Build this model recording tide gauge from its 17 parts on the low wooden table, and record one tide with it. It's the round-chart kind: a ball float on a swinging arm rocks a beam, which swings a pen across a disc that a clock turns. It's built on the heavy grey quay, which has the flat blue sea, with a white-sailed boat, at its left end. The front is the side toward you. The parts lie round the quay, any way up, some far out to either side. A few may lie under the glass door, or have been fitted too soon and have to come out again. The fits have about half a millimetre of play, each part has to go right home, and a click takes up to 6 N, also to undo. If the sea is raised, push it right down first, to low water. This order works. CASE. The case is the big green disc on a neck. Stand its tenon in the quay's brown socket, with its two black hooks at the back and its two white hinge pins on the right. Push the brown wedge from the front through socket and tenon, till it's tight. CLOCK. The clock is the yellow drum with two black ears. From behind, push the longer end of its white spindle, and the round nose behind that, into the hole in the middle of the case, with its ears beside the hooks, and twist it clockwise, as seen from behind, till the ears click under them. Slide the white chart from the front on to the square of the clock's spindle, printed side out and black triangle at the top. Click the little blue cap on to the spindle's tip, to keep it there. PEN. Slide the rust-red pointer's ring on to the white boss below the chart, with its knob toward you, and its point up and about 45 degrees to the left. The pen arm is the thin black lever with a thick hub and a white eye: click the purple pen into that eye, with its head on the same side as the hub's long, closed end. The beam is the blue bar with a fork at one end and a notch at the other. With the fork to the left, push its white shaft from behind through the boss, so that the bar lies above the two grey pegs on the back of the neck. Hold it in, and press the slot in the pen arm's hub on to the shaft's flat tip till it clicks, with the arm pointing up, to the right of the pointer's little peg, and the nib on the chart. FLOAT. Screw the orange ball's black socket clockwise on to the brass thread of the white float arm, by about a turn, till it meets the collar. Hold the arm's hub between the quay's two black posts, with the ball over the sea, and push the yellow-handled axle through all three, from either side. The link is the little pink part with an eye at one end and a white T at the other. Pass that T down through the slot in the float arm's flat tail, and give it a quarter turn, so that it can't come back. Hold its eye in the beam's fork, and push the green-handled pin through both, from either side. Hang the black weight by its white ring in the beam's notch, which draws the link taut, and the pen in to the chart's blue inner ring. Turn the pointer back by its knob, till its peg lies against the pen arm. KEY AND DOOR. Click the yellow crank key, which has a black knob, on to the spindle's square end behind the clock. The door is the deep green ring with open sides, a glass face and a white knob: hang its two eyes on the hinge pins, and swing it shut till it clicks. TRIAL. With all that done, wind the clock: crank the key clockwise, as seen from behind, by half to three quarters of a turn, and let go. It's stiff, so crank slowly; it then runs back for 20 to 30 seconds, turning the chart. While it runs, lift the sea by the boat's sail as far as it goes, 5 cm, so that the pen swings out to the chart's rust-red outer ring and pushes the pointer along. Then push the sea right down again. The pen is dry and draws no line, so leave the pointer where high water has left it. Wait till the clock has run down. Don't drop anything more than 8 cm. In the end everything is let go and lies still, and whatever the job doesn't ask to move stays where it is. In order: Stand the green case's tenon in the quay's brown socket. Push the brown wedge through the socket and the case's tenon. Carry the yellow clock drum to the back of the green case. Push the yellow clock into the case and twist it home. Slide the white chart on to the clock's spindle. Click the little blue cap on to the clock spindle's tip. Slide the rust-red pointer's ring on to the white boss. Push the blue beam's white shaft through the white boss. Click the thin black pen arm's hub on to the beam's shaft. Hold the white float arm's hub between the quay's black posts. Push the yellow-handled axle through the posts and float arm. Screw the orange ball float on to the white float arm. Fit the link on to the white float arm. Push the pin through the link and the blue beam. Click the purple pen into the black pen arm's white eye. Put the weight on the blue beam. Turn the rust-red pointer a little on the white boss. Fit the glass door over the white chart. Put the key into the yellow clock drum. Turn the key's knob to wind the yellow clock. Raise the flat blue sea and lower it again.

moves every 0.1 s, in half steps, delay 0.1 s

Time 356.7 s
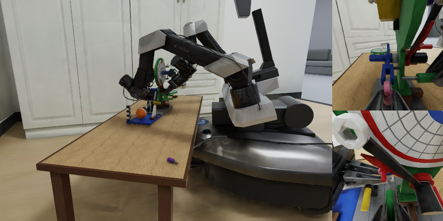C514 R497547525432570520531504595012 L483550528529530591595502470012

L503502499500500500489
hold
hold
hold
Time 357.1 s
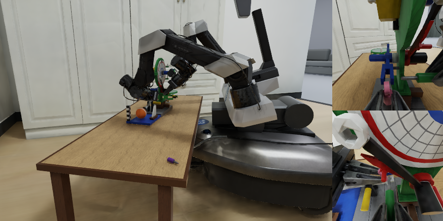C514 R497547525432570520531504595012 L483550528528530591595502470012

hold
L500500500500500500514
L500500500500500500508
L500500500500500500505
hold
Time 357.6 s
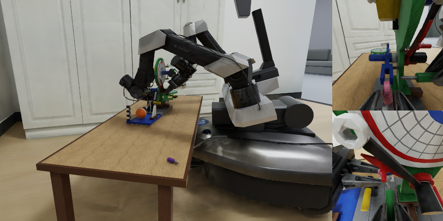C514 R497547525432570520531504595012 L483550528528530591595502470020

hold
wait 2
L499504502499496497500
L501508503500492496500
L504510501500492496500
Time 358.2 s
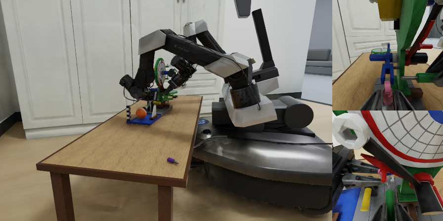C514 R497547525432570520531504595012 L483550528527529592596500472019

L504510501500492496500
L504506501
L506504502
L504502501
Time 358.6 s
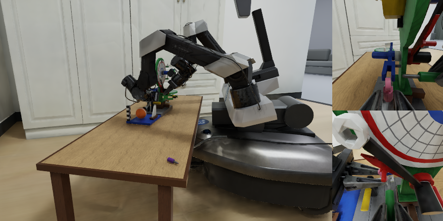C514 R497547525432570520531504595012 L483551528524529593597498476019

hold
hold
L503500503
L502500505
L501500503501502498480
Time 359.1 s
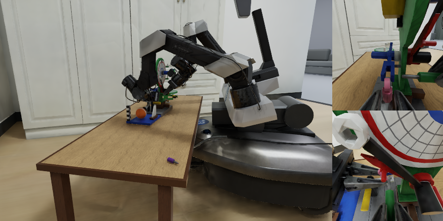C514 R497547525432570520531504595012 L483551528524529593597498476019

L499500502501502498480
L500502500500500500489
L498500499500500500489
L498500499500500500489
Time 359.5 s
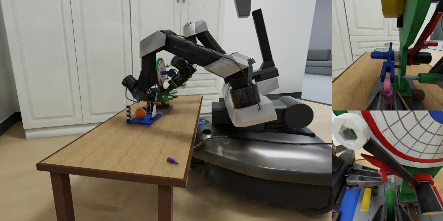C514 R497547525432570520531504595012 L483552529524529593597497475011

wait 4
L499498497504504500490
L497496497510506502490
L495496496513508501490
L497498497511508500490
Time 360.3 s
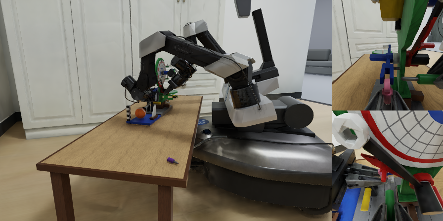C514 R497547525432570520531504595012 L483551529527525593596498472011

L497500497506504500490
L497502497
hold
hold
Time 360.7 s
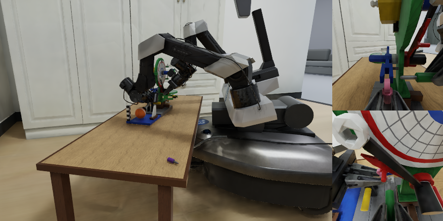C514 R497547525432570520531504595012 L483551529530521593595499469011

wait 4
L500496506492500503490
L503494510484498507490
L503490510487498506490
L504490512482500508490
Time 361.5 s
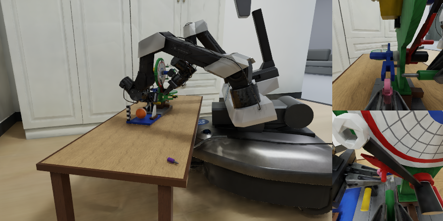C514 R497547525432570520531504595012 L483551529528527592596500471011

L504494510472500510490
L504488510483502506490
L504488510
L502496505
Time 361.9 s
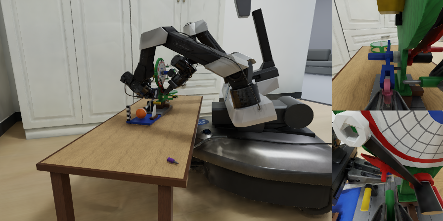C514 R497547525432570520531504595012 L483550530527540588596500470011

hold
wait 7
L502500501493500501490
L501500503488500504490
L502498505485500505490
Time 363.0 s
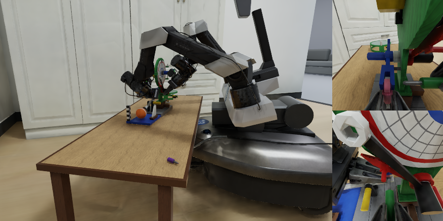C514 R497547525432570520531504595012 L483551530527543586595500470011

L502494505487500506490
L503494503492500503490
L502494501
hold
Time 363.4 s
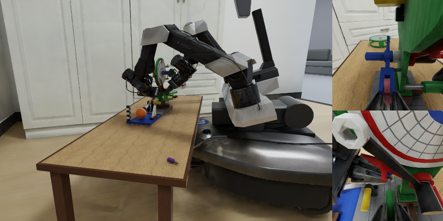C514 R497547525432570520531504595012 L484551531525550583595501470011

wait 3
R496494500
R488490502499504502490
R490490503
R493494501
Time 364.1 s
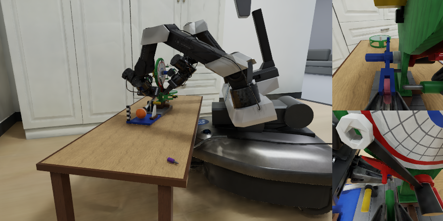C514 R497546525432570520532503595012 L484550531525550583595501470011

hold
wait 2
L500500500500500500509
hold
hold
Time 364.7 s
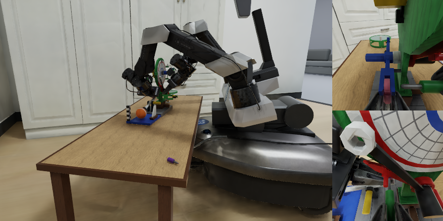C514 R497546525431570520532504595012 L484550531525550583595501470012

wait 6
R496500500
R490502503
R488502504
R488502504
R488502502
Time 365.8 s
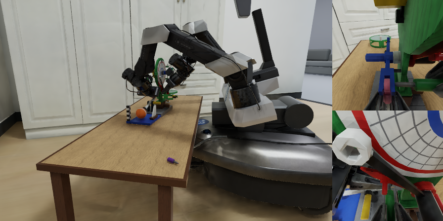C514 R495545526431570521533504594012 L484550531525550583595501470012

R486502503
R490500503
R497502501
hold
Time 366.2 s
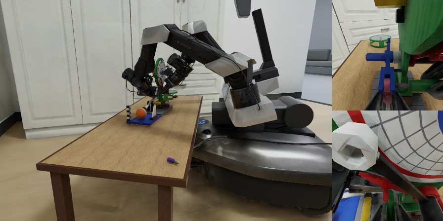C514 R494546526432570521532504595012 L484550531525550583596501470012

hold
R496502500
R490500503
R493500501
R496500500
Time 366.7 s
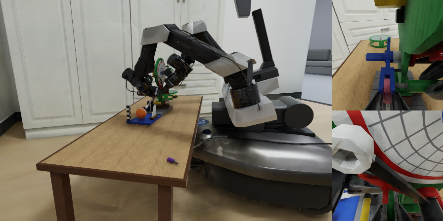C514 R493546526432570521532503595012 L484550531525550583596501470012

R496500500
R496498500
R496498500
hold
R493500501
R488500504
R490500503
hold
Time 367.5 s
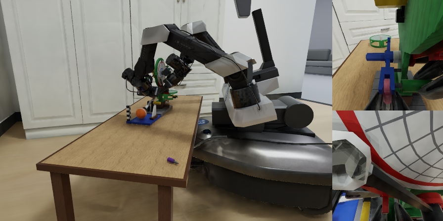C514 R491546527432570521533504594012 L484550531525550583596501470012

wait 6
R497498501
R492498503
R490500504
R488500504
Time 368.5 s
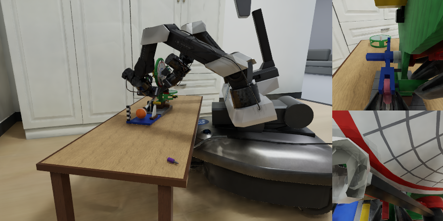C514 R491546527432570521532503595012 L484550531525550583596501470012

R490500503
R495498502
R495498502
R495498502
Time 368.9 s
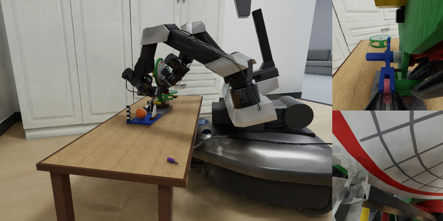C514 R490546528432570521532503595011 L484550531525550583596501470012

R495498502
R495500502
R495500502
R495498502
R496498500
R496498500
R496498500
R496498500
R496498500
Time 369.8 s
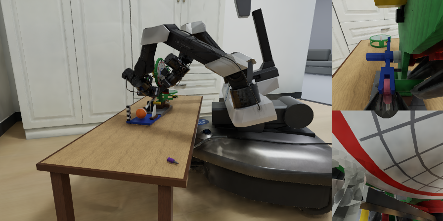C514 R490546528432570521532503595011 L484550531525550583596501470012

R498498499 L498500499500498500490
R503496497500500500490 L496500499499496502490
R503496497500500500514 L496500499499496502508
R501496496500500500509 L496500499499498502508
